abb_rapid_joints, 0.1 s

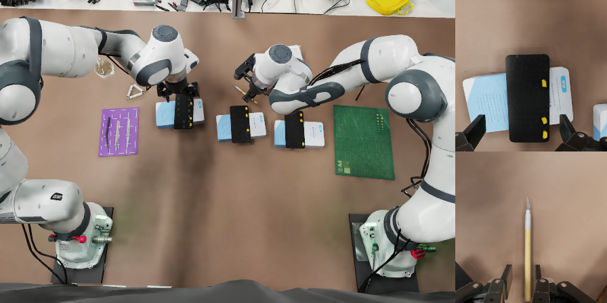R joints 15 46 27 -103 -36 155 14, 523 -51 24, 16 19 -97, 75 -66 -1, 30. L joints 2 19 -37 -126 19 139 -49, 449 219 106, -1 2 -100, 2 -100 -2, 88. Camera -150 25 1118, 36 1 -93, 3 -100 0
T_ROB_R: MoveAbsJ [15.1,45.5,27.4,-102.5,-35.8,154.7,13.8], vmax, fine, tool0;
T_ROB_R: g_MoveTo 30.1;
T_ROB_L: MoveAbsJ [1.8,18.6,-37.1,-126.5,18.6,139.1,-49.4], vmax, fine, tool0;
T_ROB_L: g_MoveTo 87.8;

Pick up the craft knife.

T_ROB_R: MoveAbsJ [16.1,47.2,26.5,-101.1,-36.4,155.1,14.3], vmax, fine, tool0;
T_ROB_R: g_MoveTo 30.4;
